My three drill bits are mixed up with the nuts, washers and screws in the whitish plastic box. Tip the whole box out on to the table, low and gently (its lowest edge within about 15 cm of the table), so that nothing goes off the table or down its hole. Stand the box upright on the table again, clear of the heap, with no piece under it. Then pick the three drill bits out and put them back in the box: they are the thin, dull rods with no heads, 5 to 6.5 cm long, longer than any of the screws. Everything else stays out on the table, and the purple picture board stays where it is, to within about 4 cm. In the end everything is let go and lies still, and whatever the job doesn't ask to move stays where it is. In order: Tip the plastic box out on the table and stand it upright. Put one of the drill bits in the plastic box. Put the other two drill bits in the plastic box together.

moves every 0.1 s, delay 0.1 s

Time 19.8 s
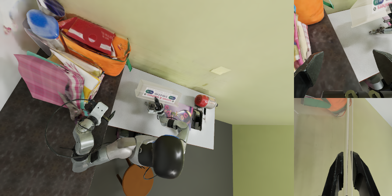C568 R570673294449453572488421440010e614661241 L494657271549560564581496442082e471649207

hold
hold
hold
hold
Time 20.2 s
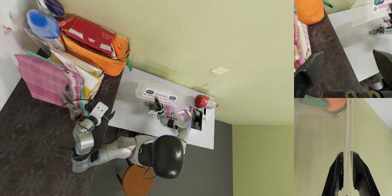C568 R570673294449452571487422438010e614661241 L494657271549560564581496442082e471649207

hold
R499496503494500501491
R498492507488500502491
R496489512480501504491
R495491515474501505491
R494495518469502507491
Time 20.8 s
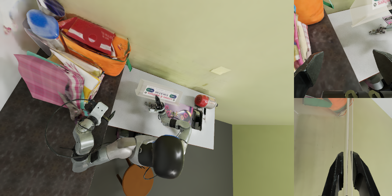C568 R570669297451461578488414450010e616656241 L494657271549560564581496442082e471649207

R493496520467502508491
R491501521466502509491
R491504522466503509491
R491507523467505510491
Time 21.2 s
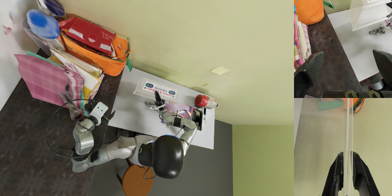C568 R567669305456493589496401490010e617646244 L494657271549560564581496442082e471649207

R492506524468507510491e493493507
R493499524471511511491e489495509
R493491523473514512491
R498489522475518512491
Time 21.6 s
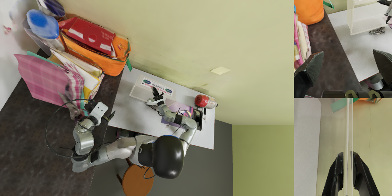C568 R564671312464518591505402522010e614644246 L494657271549560564581496442082e471649207

R500491520476519513491
R503496517477521514491
R504498515478521514491
R505501512479521516491
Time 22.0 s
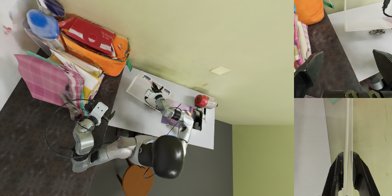C568 R563670318480540589525414544010e606641251 L494657271549560564581496442082e471649207

R506503510480522517491
R506506508481521519491
R505508506482521519491
R506510504484520520491
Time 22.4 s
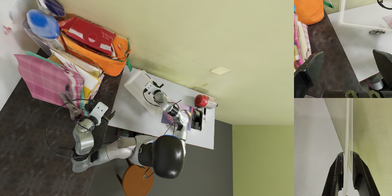C568 R565672321494558581552432552010e597641255 L494657271549560564581496442082e471649207

R505512501485520521491
R502513498488520522491
R500517494488520522491
R497517492490519521491
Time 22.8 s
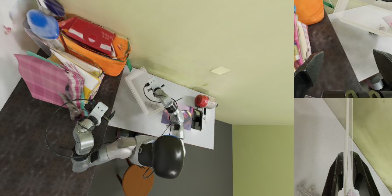C568 R567678321499570571577455545010e592643256 L494657271549560564581496442082e471649207

R495514490493518520491
R490512489495517518491
R486509488497516517491
R480505488499515515491
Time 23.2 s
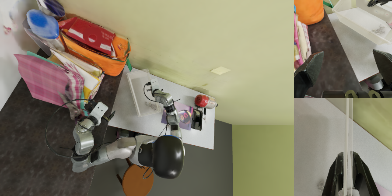C568 R568685317503577564593475527010e590650255 L494657271549560564581496442082e471649207

R479504488500515514491
R475501488502514513491e480524492
R475500489502514511491e478522490
R476497491503513509491
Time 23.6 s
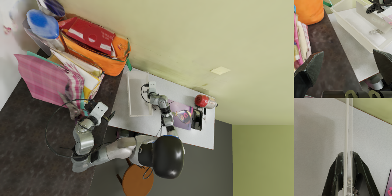C568 R562691311504579561599488509010e585659252 L494657271549560564581496442082e471649207

R481495493504513507491
R480498492504511507491
R479500492504509507491
R481502495504507506491
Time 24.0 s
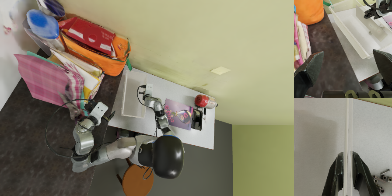C568 R556693307509580560600494493010e579665249 L494657271549560564581496442082e471649207

R484505497504505504491
R487506500504501503491
R489507501504498502491
R490505501504497502491
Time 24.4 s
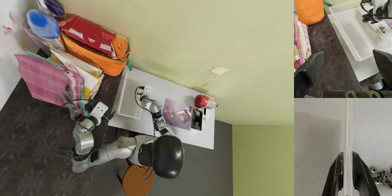C568 R554696306512579560599497485010e576667246 L494657271549560564581496442082e471649207

R491503501503497502491
R492499501503498501491
R492498501503498500491
R493497500502498500491
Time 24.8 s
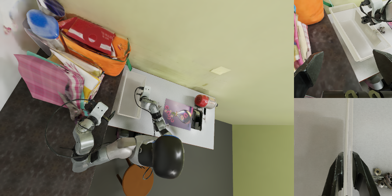C568 R553698306510579561599499485010e576668246 L494657271549560564581496442082e471649207

R493497500502498500491
R493497500502497500491
R493497500502497500491
R494497500502497501491
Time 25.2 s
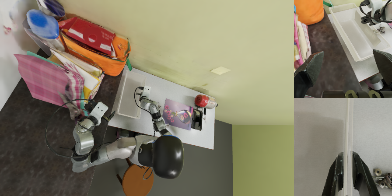C568 R553698306511578561599499485010e576668246 L494657271549560564581496442082e471649207

R495498500
R496499499
R499500500
hold
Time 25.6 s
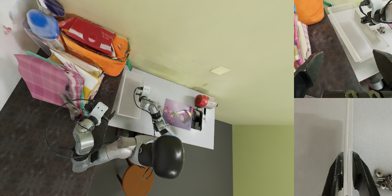C568 R552698307509577563599499486010e576669246 L494657271549560564581496442082e471649207

hold
R500500500500500500531
R500500500500500500531
R500500500500500500524
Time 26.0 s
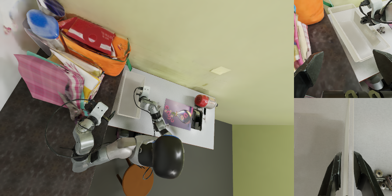C568 R552698307509577563599499487034e576669246 L494657271549560564581496442082e471649207

R500500500500501500506
hold
hold
hold
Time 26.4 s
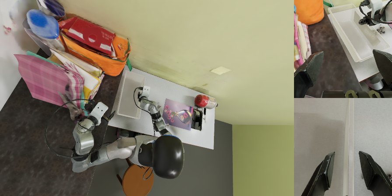C568 R552698307510577563599499487039e576668246 L494657271549560564581496442082e471649207

R499488506501495500500
R500476512502491500500
R504470510503482500500
R507472503502475501500
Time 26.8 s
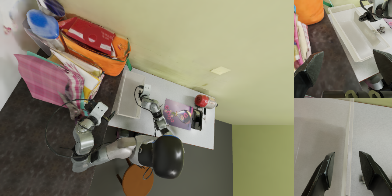C568 R552692309506575566600498493040e578666248 L494657271549560564581496442082e471649207

R513481491502470502509
R514488481502467502509
R515495474502466502509
R515497473502465501505
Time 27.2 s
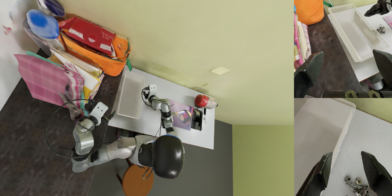C568 R559687307484574566597499525048e591664249 L494657271549560564581496442082e471649207

R515498472502466502508
R516499472502467502506
R525501469501468501511e557474473
R533502466500468500509e553470466
